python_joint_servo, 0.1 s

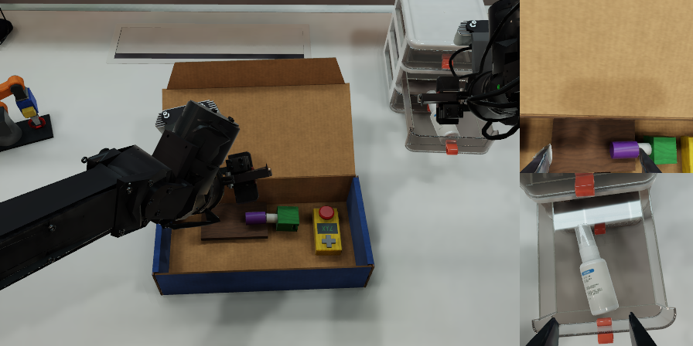R joints 2 111 98 -42 3 3, 509 -296 152, 57 -5 -82, -7 -100 1, 45. L joints -37 104 80 -27 -15 -39, 405 51 113, 60 -15 -78, 6 -97 23, 57. Camera 11 -7 698, 58 0 -82, 0 -100 0
right.servo_j([0.043, 1.930, 1.715, -0.729, 0.059, 0.057])
right.gripper.move(0.045)
left.servo_j([-0.644, 1.815, 1.388, -0.476, -0.266, -0.683])
left.gripper.move(0.057)

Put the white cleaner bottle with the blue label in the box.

right.servo_j([0.040, 1.934, 1.714, -0.734, 0.051, 0.057])
right.gripper.move(0.046)
left.servo_j([-0.515, 1.715, 1.198, -0.273, -0.289, -0.522])
left.gripper.move(0.058)
